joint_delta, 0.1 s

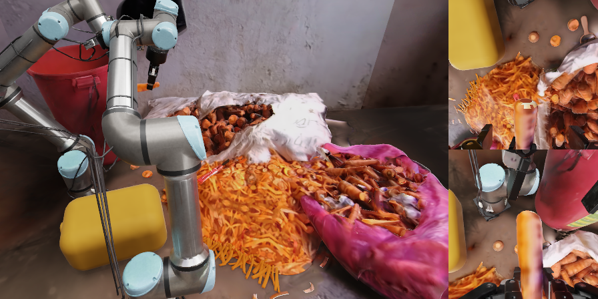R joints -31 -108 -47 -106 109 -265, 356 194 524, -20 31 -93, 57 81 14, 28. L joints 64 -119 85 -76 -105 5, 299 253 562, 20 -37 -91, 56 80 -21, 87. Camera -88 -784 982, 52 61 -61, 76 -65 0

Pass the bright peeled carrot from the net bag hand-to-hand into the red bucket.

R500502500499499500472
